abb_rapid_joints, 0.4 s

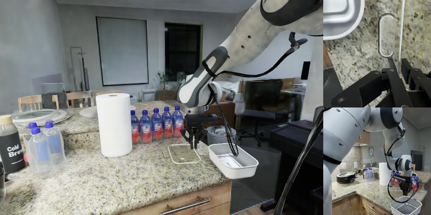R joints -19 33 14 -107 -10 137 22, 629 -55 33, -3 2 -100, 35 94 1, 16. Camera 11 424 414, 87 -44 -23, -45 -89 -2
MoveAbsJ [-18.6,33.0,14.4,-106.5,-9.9,137.2,22.4], vmax, fine, tool0;
g_MoveTo 15.6;

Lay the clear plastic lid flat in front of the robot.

MoveAbsJ [-19.2,36.1,13.8,-103.8,-11.6,138.9,20.0], vmax, fine, tool0;
g_MoveTo 0.1;
